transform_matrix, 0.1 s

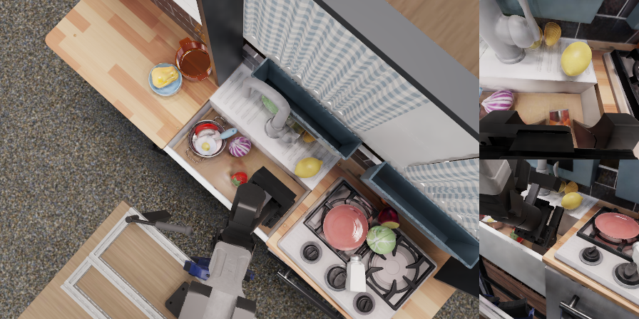R 304 81 -57, 71 -7 -70, 0 -100 9, 57. Camera 267 143 879, 6 6 -100, 67 -74 0
matrix: 0.706 0.001 0.708 0.304 0.067 -0.996 -0.065 0.081 0.705 0.093 -0.703 -0.057; gripper: 0.057

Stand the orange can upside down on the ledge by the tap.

matrix: 0.709 0.001 0.706 0.307 0.064 -0.996 -0.063 0.079 0.703 0.090 -0.706 -0.061; gripper: 0.056
